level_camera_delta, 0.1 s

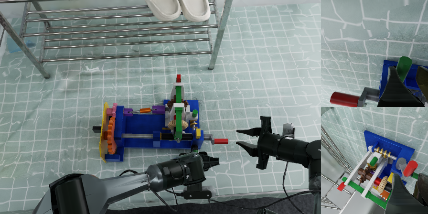R 230 747 255, -60 68 43, -5 51 -86, 28. L 98 816 205, 16 93 34, -98 17 -1, 32. Camera 899, -1 90 43, 100 1 0

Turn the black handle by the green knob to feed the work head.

R500500500500500500501 L504509503501501500499
